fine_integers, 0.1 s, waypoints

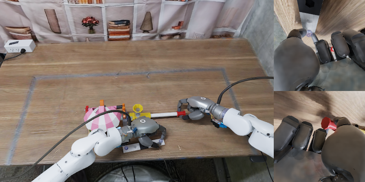R 475 -243 26, -3 51 -86, -100 -1 3, 17, tips -45 -151 231, -44 -177 231, -14 -138 140, 5 -143 133, 21 -150 124. L 353 -138 19, -24 -44 -86, 87 -49 1, 14, tips -62 156 218, -62 179 218, -32 150 130, -10 154 129, 2 168 110. Camera 34 -9 875, 57 -4 -82, -7 -100 0
47545,-24331,2639,-19319,19301,5608,1717,-4482,-15056,23087,-4445,-17655,23120,-1410,-13794,13968,499,-14317,13293,2051,-14978,12358,35337,-13783,1902,24172,14131,-6471,1428,-6180,15570,21760,-6174,17914,21807,-3215,14959,13018,-956,15377,12854,249,16776,11044

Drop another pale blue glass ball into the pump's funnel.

47566,-24434,2623,-19424,19278,5712,0,-4486,-15043,23092,-4437,-17632,23112,-1410,-13792,13971,503,-14311,13302,2051,-14978,12358,35394,-13650,3010,24204,14126,-6487,588,-6180,15570,21760,-6217,18014,21842,-3221,14970,12999,-956,15377,12854,249,16777,11043
